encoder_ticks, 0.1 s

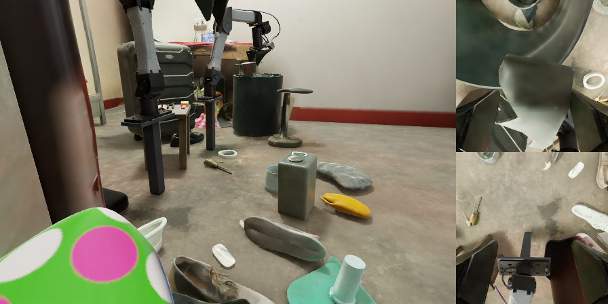R joints -10 84 109 -87 -5 -9, 270 -317 609, 47 1 -88, 1 -100 -1, 87. L joints 58 106 107 -75 -5 13, 174 607 497, 7 27 -96, 72 -68 -14, 78. Camera 545 -1024 490, -30 89 -34, 95 32 0
1932,3006,3291,1053,1986,1941,87,2712,3253,3268,1190,1993,2201,78

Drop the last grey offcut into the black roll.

1932,3006,3291,1053,1986,1941,87,2746,3322,3370,1181,2033,2224,38
